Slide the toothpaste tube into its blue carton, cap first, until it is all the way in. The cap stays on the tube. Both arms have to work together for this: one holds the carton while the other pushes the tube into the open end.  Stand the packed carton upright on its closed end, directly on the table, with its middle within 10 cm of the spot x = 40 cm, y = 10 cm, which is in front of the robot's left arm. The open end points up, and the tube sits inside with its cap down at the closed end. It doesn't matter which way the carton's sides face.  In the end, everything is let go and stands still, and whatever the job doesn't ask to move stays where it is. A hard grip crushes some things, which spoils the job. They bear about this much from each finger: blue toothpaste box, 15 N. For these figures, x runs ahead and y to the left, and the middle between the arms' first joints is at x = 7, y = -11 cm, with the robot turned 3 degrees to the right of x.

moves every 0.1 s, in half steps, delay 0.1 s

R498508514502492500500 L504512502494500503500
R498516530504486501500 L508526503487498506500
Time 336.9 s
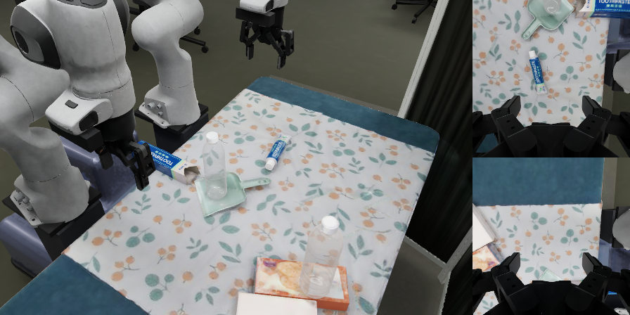C542 R446626381498600500418498557085e350540448 L516625488498600500416498554085e418540552

R495530554506474501500 L513546506478496511500
R493542574510466501500 L517566508472496517500
R489552589512460502500 L519582508465496520500
R488556597514456500500 L521590509463496521500
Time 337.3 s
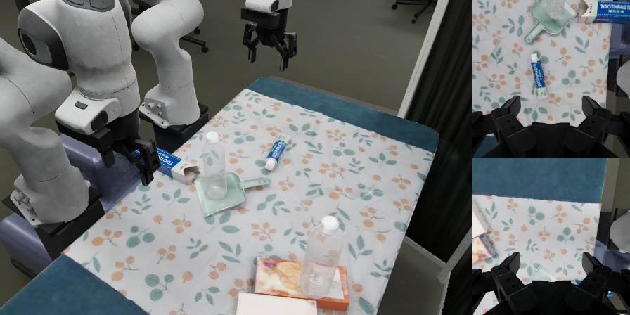C542 R446629386497600502412496547085e348540447 L518629489494599491415500553085e420539552

R487548583512462500500 L517578506469496518500
R487548583510462497500 L518578504470496516500
R489548585510460497500 L520578501467496518500
R492544576510464497500 L519568496470498514500
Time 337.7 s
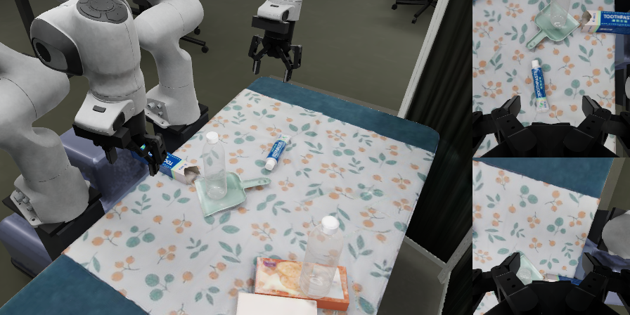C542 R445635398494600507405492529085e344542445 L521640491486596474413500550085e428537552

R492548580510462497500 L520574501468496516500
R492550582510460497500 L522578501467496518500
R493546574510464497500 L520572501472496515500
R492548578510462497500 L524578505472496517500
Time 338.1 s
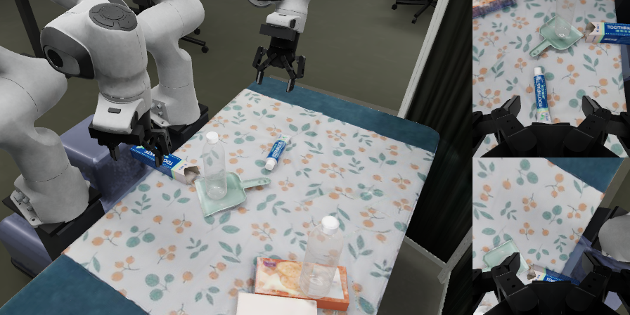C542 R444641409492599510401491510085e341543442 L524649492479588458412502548085e438535550

R492550582512460498500 L528580504470496516500
R493546574510464497500 L530570504474498515500
R492550578510462499500 L533576508474498515500
R492552582510460499500 L533578508473500519500
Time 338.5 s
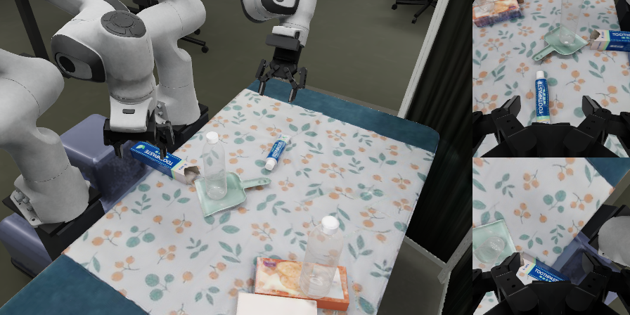C542 R443647419490599513401491492085e340543437 L526658493475578443410503544085e451533545

R493548574510464499500 L531572508476500517500
R492552578512464502500 L535580512476500517500
R492554580512460502500 L535586512474500517500
R493550572512464502500 L533578512476500515500
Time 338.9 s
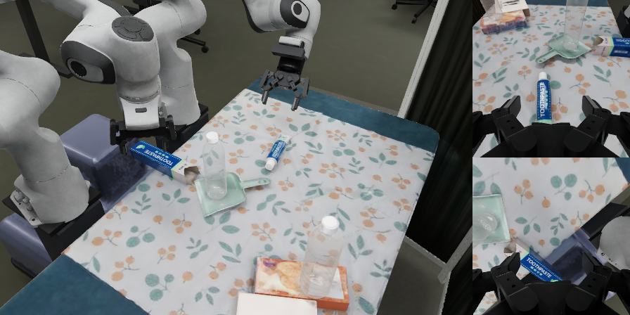C542 R442652430488598516404492474085e341541433 L529666494470566431409503542085e468535533

R492554576512462504500 L530580516478500515500
R492556580512460504500 L530576516478500515500
R493552572510466503500 L527564511480500514500
R490554575510464503500 L523558507480500512500
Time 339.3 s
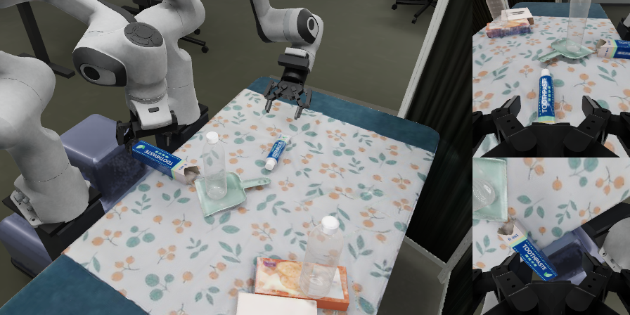C542 R442658441484597518410493456085e347539428 L532675496467556424409501541085e486542521

R490556579512460504500 L522554505481500510500
R491552571510464503500 L518544502483500508500
R491554573510464503500 L514532500489500505500
R492554576510462503500 L510522499494500503500
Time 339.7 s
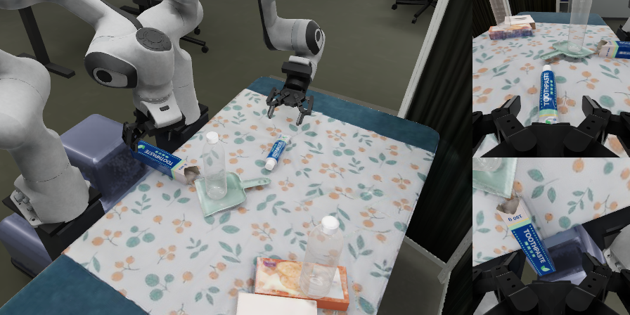C542 R440664451480596519420495440085e356535426 L534681497465548420408500540085e497550517

R495548570510464503500 L509512495
R498544566509468505500 L507506493
R501540559509472505500 L507504495
R502536551507476505500 L505504495
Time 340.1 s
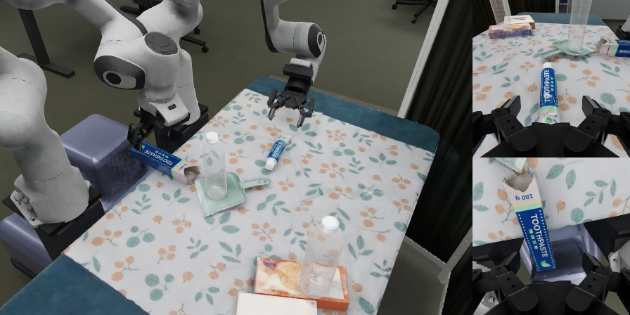C542 R439670461477595519431497428085e366533426 L534682497464547420409499541085e500553516

R503532543506480503500e567494529 L502506496
R502526534506486503500 L502506498
R500522528504488502500 L500506500
R501520524504488502500
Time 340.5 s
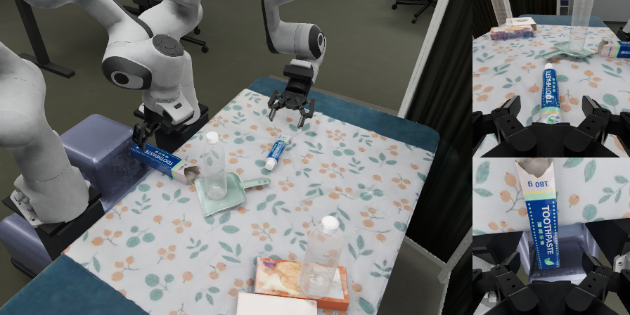C542 R439673466474595519438498422085e373532429 L535683497464546419408500540085e501553516

R501518522504490501500
R501520524506490501500
R499520524506490501500
R499518522504490502500
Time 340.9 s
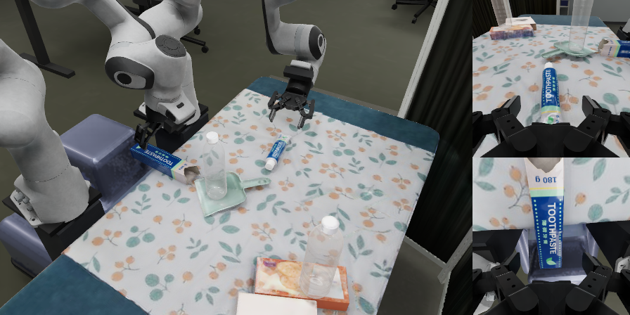C542 R439675468473594519442499419085e376532430 L535683497464546419409500540085e501554516

R500516518504494502500
R500512514
R500510512
R501510510
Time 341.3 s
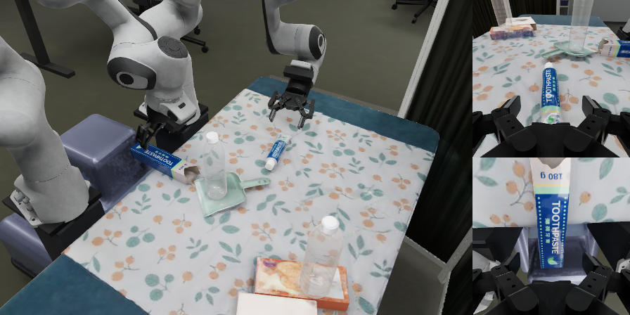C542 R439676470472594519444499417085e378532431 L535683497464546419409500540085e501554516

R501510510
R499508508
R499506506
R499504504
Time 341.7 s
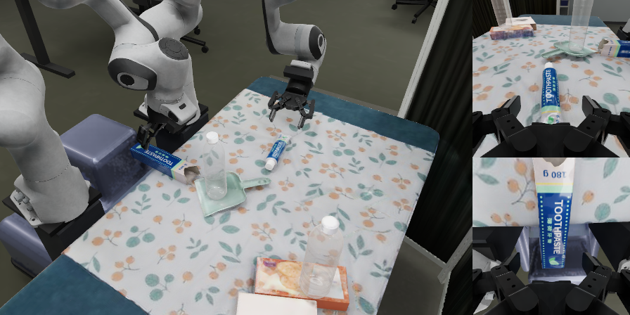C542 R439676471471594519444500417085e379532431 L535683497464546419409500540085e501554516

hold
hold
hold
hold
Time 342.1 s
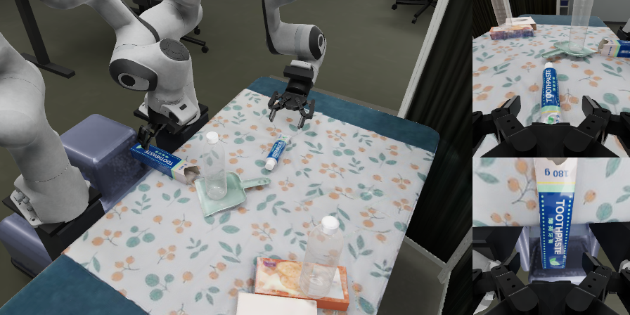C542 R439677471471594519444500417085e381532432 L535683497464546419409500540085e501554516

hold
R498510498500500500481 L497508492500500500477
R498522498500500500481 L492518483500500500477
R497542496500500500484 L487536472500500500481
R493558495498498500494 L482554465500500500489
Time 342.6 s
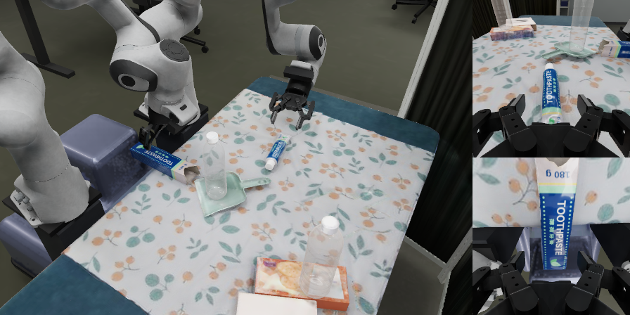C542 R439678471472594520444501417069e382532432 L535683496464545418409500540068e502554515

R491548495 L485552476
R489552495 L486558482
R493548495 L489558489
R495544495 L493554491
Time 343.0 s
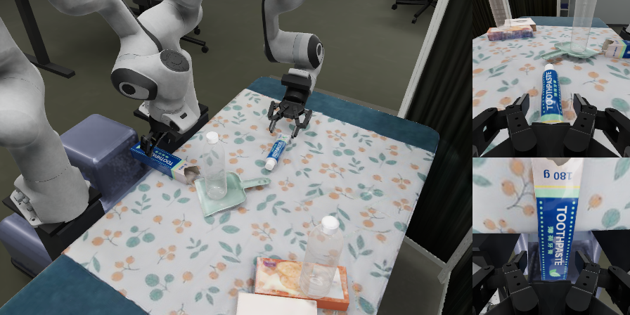C542 R439685471472594519445500417066e389533435 L532687491464544418408500540061e503556513

R497542496 L495550493
R498536498 L497544496
R500530500 L500538498
R502526502 L502536500
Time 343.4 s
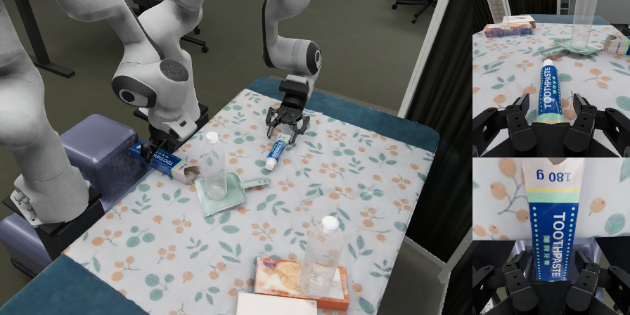C542 R438690470472594519445500417066e396534437 L531692489464544418408500540061e505559512

R501518504 L504532502
R501518504 L506528503
R502518502 L505526505
R502520502 L505524505
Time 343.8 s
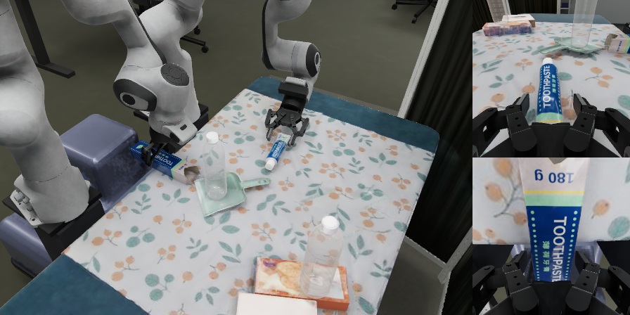C542 R438693470472594519445500417066e399535439 L531693488464544418408500540061e506559511

R502516502 L505524505
R502510502 L505524505
R502506502 L504520502
R502502502 L504514502
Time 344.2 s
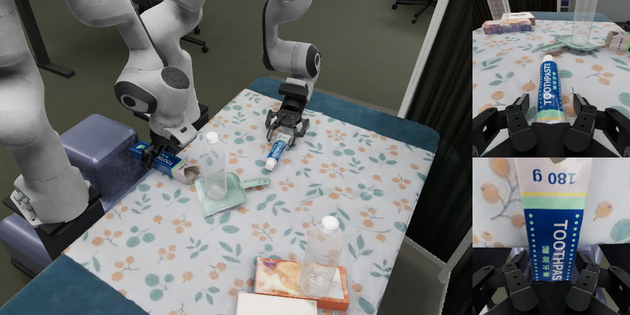C542 R438695470471594519445500417066e401536440 L531694489464545418408500540061e506560511

L502508500
hold
hold
hold
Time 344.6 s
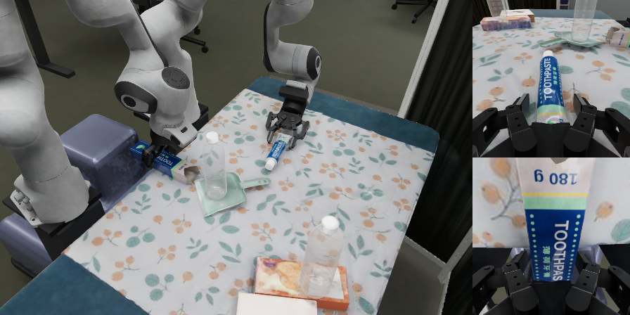C542 R438695470472594519445500417066e402536440 L531696489464545419409500541061e507562510

hold
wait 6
R502500500500500500485 L500496500500500500460
R502500500500500500485 L500496500500500500460
R500500500500500500487 L500496500500500500460
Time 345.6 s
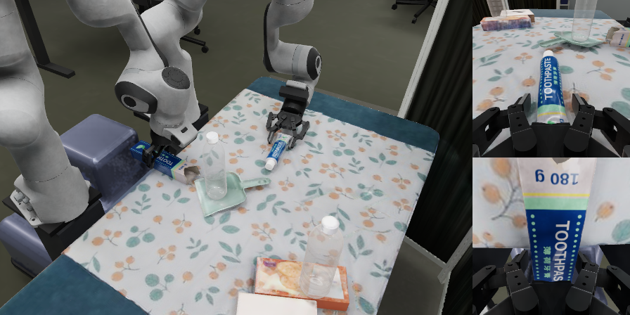C542 R438695471472594519445500417059e402536440 L531696489464545419409500541053e507562510

L498498500500500500466
L498498500500500500475
L498500500502500500483
L498500500502500500483
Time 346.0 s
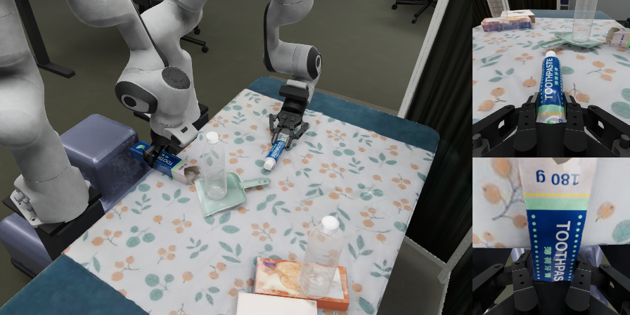C542 R438695471472594519445500417051e402536440 L532696489464545418409500540031e507561511

L498500500502500500483
hold
hold
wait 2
R500474498 L499488504
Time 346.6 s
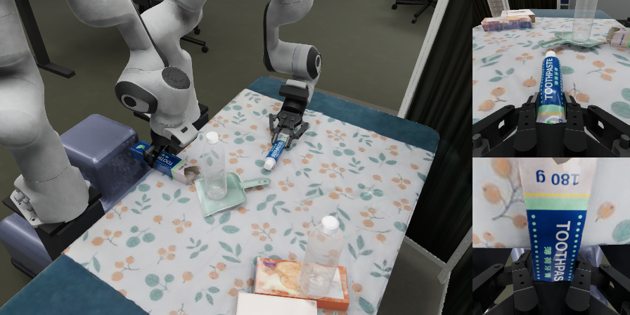C542 R438695471472594519445500417051e402536440 L532696489464546418409500540031e507561511

R500454498 L501478508
R500448498 L501476510
R496438498 L505470521
R495436493 L506470529
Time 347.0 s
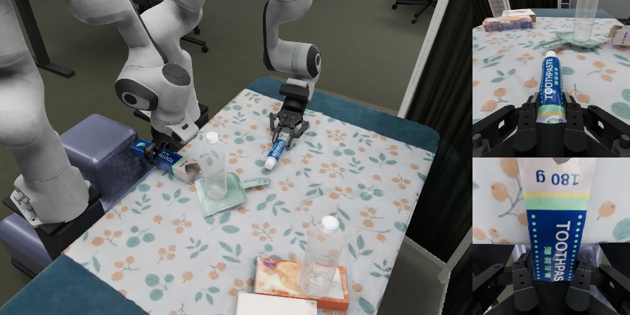C542 R439692472472594519446501416051e399535439 L532695489465546419408501540031e506560511

R492438487 L508470533
R490444483 L506472531
R489452478498504504500 L505474527
R489458476496504503500 L505474523495500505490
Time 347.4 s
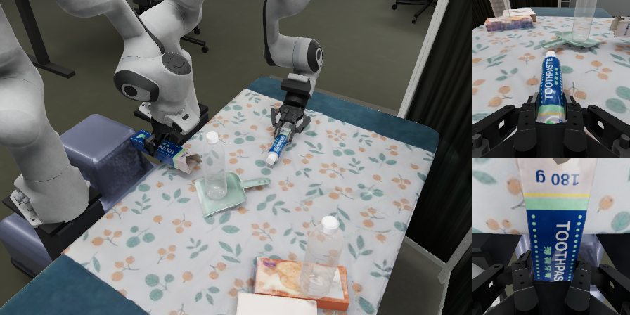C542 R440686473472594520446502416051e392533436 L534692493465548419408501540031e505558513

R489462476496504503500 L503476521495502505490
R489464476496504503500 L503474521495502505490
R489466478496504503500 L505474521495502505490
R489470476496504503500 L506474517495502505490
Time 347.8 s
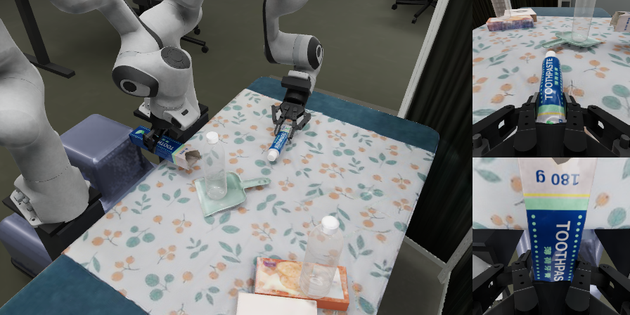C542 R439682473472594521446502416051e388533434 L534691495466548419408501539031e505557514

R489476476496504503500 L504478513495502505490
R489482476496504503500 L503480510495502505490
R489484476494504503500 L501482508495502505490
R489486476494504503500 L501484508495504505490
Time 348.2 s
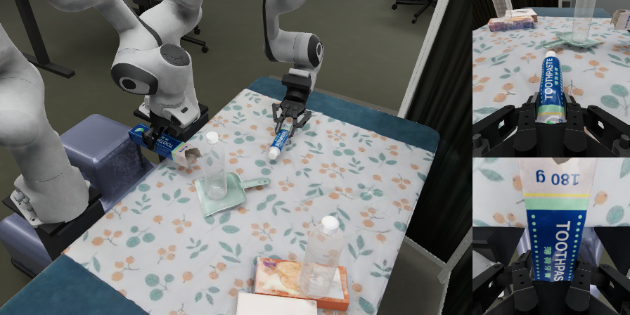C542 R439681473472594521446503416051e385532433 L535690496466548419408501539031e504557515

R489486476494504503500 L501484508495504505490
R492488481 L503486508496502503490
R496490487 L503492506
R497494494
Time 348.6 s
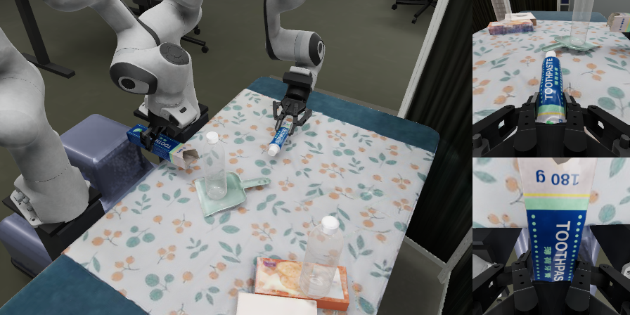C542 R438679471471594519445500417051e383532433 L535688497465546419408500540031e504557515

hold
L498504498
L498504498
R502504502 L498506498
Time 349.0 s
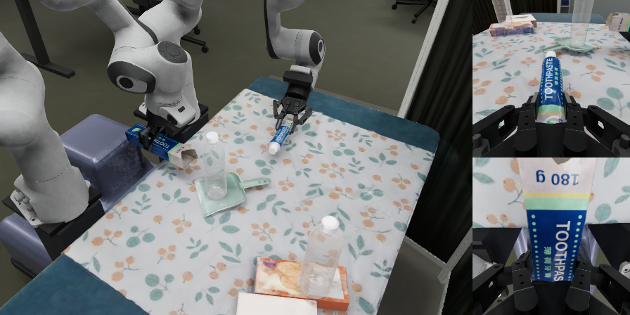C542 R438679470471594519444500417051e381532432 L535688497464545418408500540031e505557516

R502504502 L498506498
R502504502 L498506498
R502504502 L498504498
R502504502 L500504498
R502504502 L500504498
R502504502
R504502502
R504502502
R506500503
R506500503
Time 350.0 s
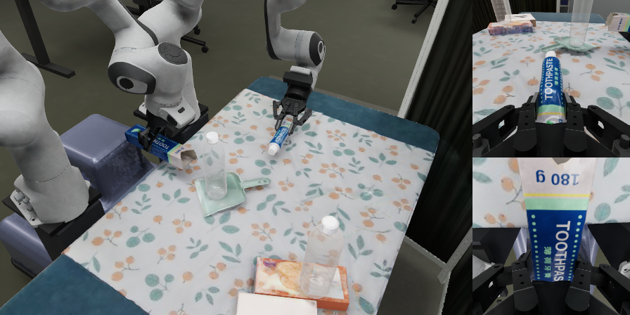C542 R437679470471594519444499417051e382532432 L535688497464546419409500540031e505557515

R504500502
hold
hold
hold
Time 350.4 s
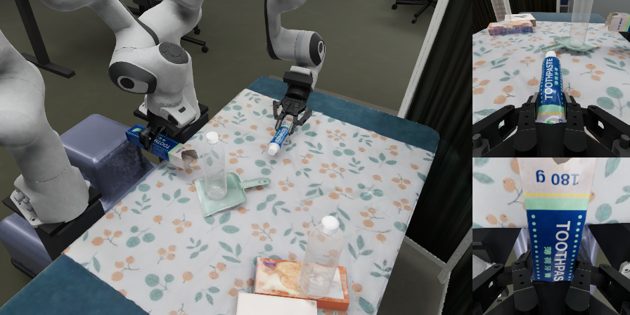C542 R438679470471594519444499417051e382532432 L535688497464546419409500540031e505557515

hold
R502500500500492498500 L508496513500502500490
R504498499500484498500 L517492526
R508498497500472498500 L526490548500506500490
R510496497500462500500 L534488569500510502490
R516496500500456502500 L539488586500512502490
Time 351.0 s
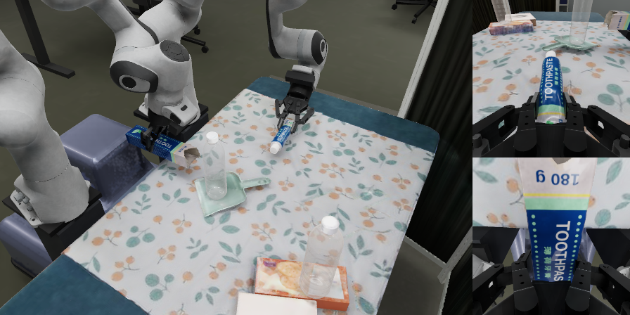C542 R439679470471594516451500413051e383532432 L537688499463546419409501542031e506558516

R520496501501454504500 L546492597500512502490
R520498503501462504500 L538496581500510502490
R528498502501460506500 L538498581500512502490
R536500501501458506500 L536500583500514502490
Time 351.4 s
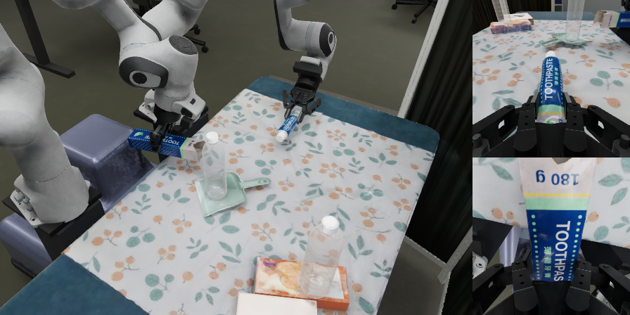C542 R442679470470595509471500404051e386532434 L544686511460546421411501545031e510562521

R534498500501462506500 L531502573500514502490
R552500501501460506500 L536506579500514502490
R566500500501456506500 L538510583498516502490
R559498499501464506500 L531510571498514502490
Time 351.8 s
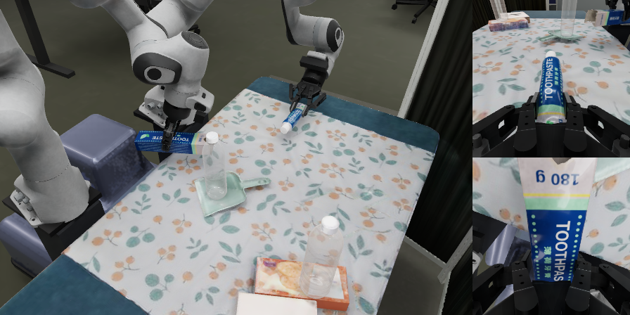C542 R448679471469595502491499400051e392533436 L549686521456546423413500550031e514567525

R570500503501466508500 L530516566498512502490
R578500504499464508500 L527520560498512502490
R578500504499464508500 L523520553498512502490
R586500505499464508500 L520520547500510502490
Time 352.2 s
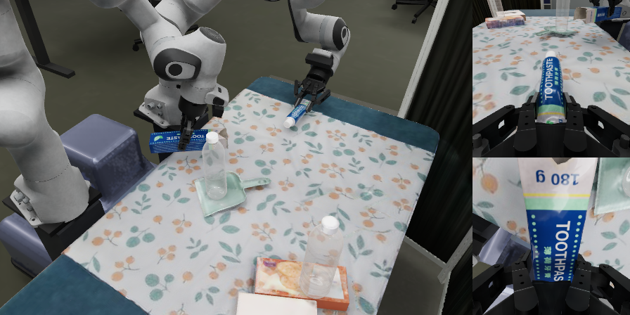C542 R459678472469595496509499400051e401536438 L554689530453546425415500553031e519573529

R590500507499464508500 L517520540500510502490
R596500508499464506500 L514518536498508502490
R572500505501474506500 L508512529498508502490
R574500505501474506500 L505508525498506500490
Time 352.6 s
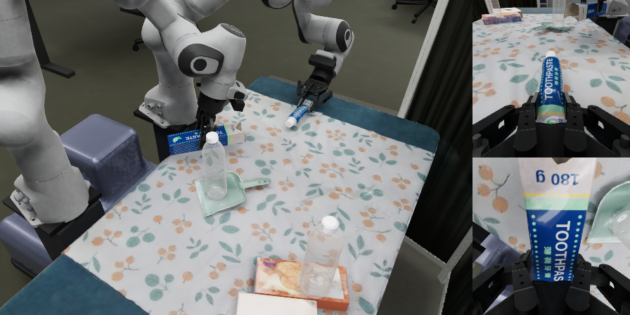C542 R472679473470595490526498404051e410539440 L556692534450546426417500556031e522578531

R578498504499472506500 L503506521
R590496505499468506500 L504504519
R576494508499476506500 L502500516
R580496508499474506500 L502498516
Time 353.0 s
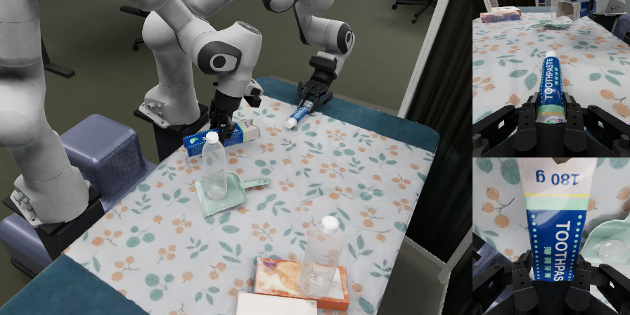C542 R483679475472595486539498408051e418543443 L557694535450546427417500556031e523581532

R584496509499472506500 L500496514
R593496510499468506500 L498494514
R576494508499474506500 L498492512
R580496508499472506500 L498492512
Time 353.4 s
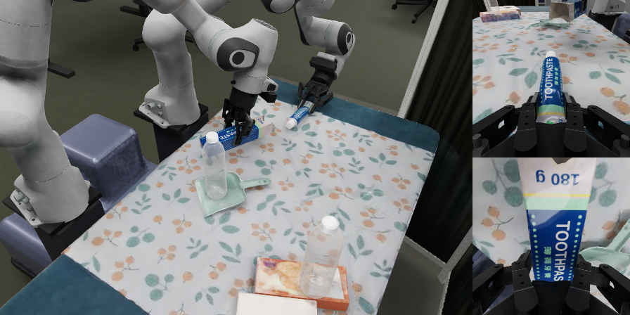C542 R495679476474595482551498414051e425548445 L557695536450546427418500557031e523582533

R584498507499466506500 L498492512
R580496506499466506500 L499494508
R578510508499462506500 L499498504
R574524507499458506500
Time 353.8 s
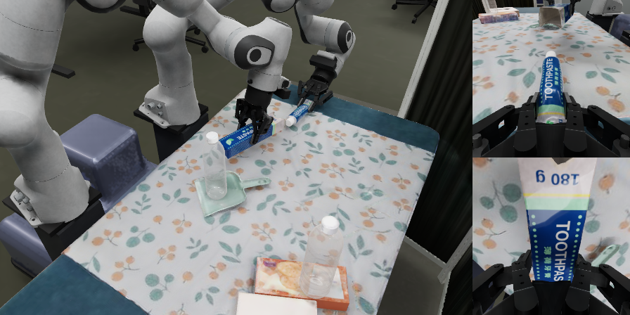C542 R506680477476595478564498423051e431554447 L557694537449545427418500557031e523582534

R552522505497468506500
R536532505497472506500
R524534505499474504500e530534502
R519532507499476504500e526528501
